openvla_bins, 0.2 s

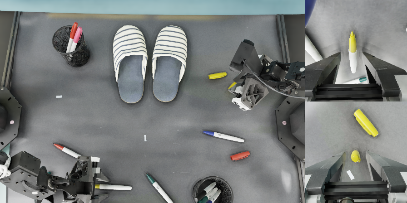R 237 -49 787, -39 4 92, 48 -84 24, 31. L -132 235 735, 44 28 86, 5 -96 28, 31. Camera 784, -1 -28 -96

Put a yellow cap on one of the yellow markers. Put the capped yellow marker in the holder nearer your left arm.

128 128 128 128 127 128 0 129 128 128 129 129 129 0
